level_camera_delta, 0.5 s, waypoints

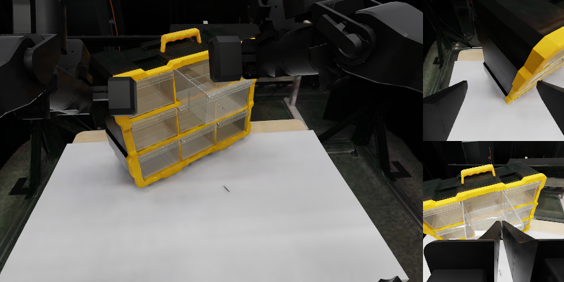R 60 190 460, -37 42 83, 93 10 36, 1. L -222 266 440, -7 64 76, 100 1 8, 85. Camera 538, 0 62 78, 100 0 0

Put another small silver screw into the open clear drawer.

R464539562478499479499 L500500500
